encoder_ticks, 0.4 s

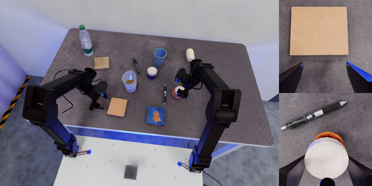R joints 5 109 84 -56 -14 -59, 384 -234 66, 10 26 -96, 91 -42 -2, 63. L joints -8 94 58 -53 27 86, 262 192 52, -4 -46 -89, -100 7 1, 68. Camera -159 -29 879, 52 3 -85, 11 -99 3
2105,3293,3006,1405,1886,1372,63,1958,3115,2703,1448,2354,3023,68

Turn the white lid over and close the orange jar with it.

2165,3358,3098,1334,1994,1425,52,1958,3115,2703,1448,2354,3023,68
